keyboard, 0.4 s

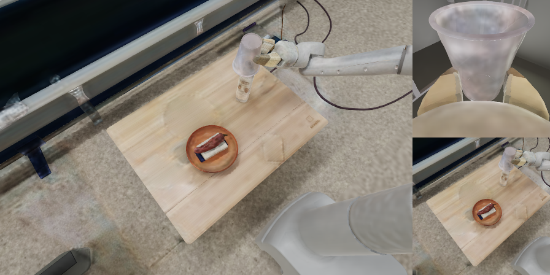R 165 583 637, -93 -32 -16, 13 9 -99, 67. Camera 900, 0 89 45, 100 0 0

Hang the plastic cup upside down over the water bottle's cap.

> d13 r1 w17 k4 q2 x3
